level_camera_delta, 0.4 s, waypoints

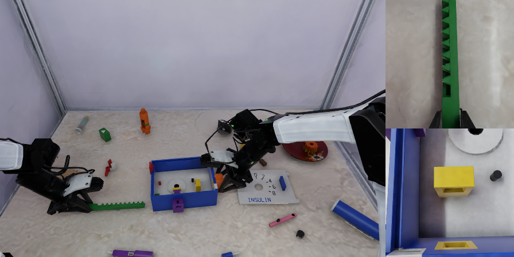R 82 605 475, -56 83 -7, -11 1 99, 54. L -301 627 408, 55 84 6, 8 2 -100, 16. Camera 665, 0 64 77, 100 0 0

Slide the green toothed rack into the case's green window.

R499499500500499501496 L510501503498496497497
